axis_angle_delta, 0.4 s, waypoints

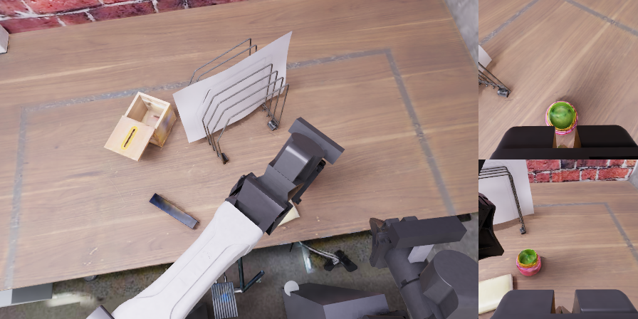R 210 -275 159, 88 -5 -48, -6 -100 0, 0. L 337 -155 121, 44 -53 -73, -77 -64 -1, 0. Camera 166 -21 773, 33 -4 -94, -17 -99 -2

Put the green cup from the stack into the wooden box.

right position: 0.0 0.0 0.1
left position: 3.2 -4.5 -4.5; rotation: 0.06 0.63 -0.77 0.5
